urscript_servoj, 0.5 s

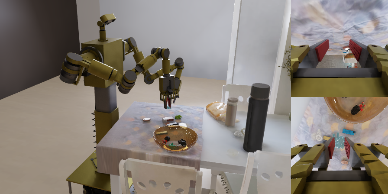R joints -26 107 -153 67 47 -108 -69, 497 -86 184, 7 -2 -100, -66 -75 -3, 24. L joints -119 -97 62 -92 -37 131 -89, 412 310 64, -3 -77 -64, 100 -5 1, 52. Camera 939 -1744 871, -32 88 -34, 94 34 0
servoj([-0.4480, 1.8667, -2.6773, 1.1623, 0.8256, -1.8798, -1.2114]) # right
rq_move(182) # right
servoj([-2.0772, -1.6929, 1.0816, -1.6089, -0.6460, 2.2805, -1.5527]) # left
rq_move(96) # left

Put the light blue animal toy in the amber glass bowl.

servoj([-0.4133, 1.8549, -2.6665, 1.1949, 0.8087, -1.9596, -1.2888]) # right
rq_move(255) # right
rq_move(95) # left
